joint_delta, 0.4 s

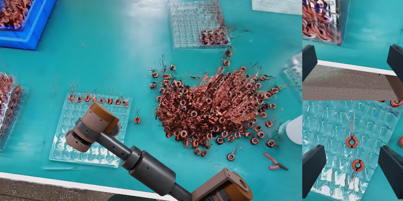R joints 154 -106 -140 -60 27 96 39, 505 48 110, 34 8 -94, 26 -97 1, 59. L joints -115 -84 102 -110 -12 132 -20, 454 430 136, 1 2 -100, 5 -100 -2, 78. Camera 337 -126 786, 37 0 -93, 1 -100 0

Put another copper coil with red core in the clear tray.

done
